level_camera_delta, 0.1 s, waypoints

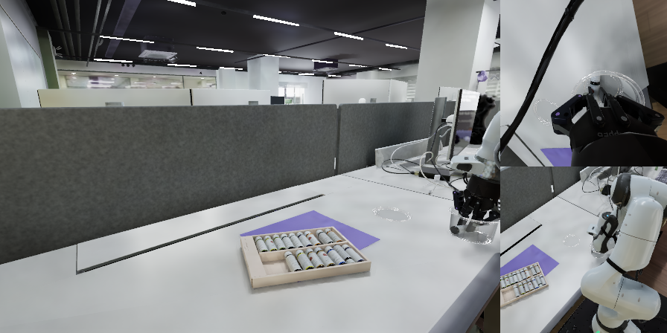R 638 354 676, -4 98 21, 15 21 -97, 22. Camera 383, -1 23 97, 100 3 0

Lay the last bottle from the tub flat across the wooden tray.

R499480499500500500478
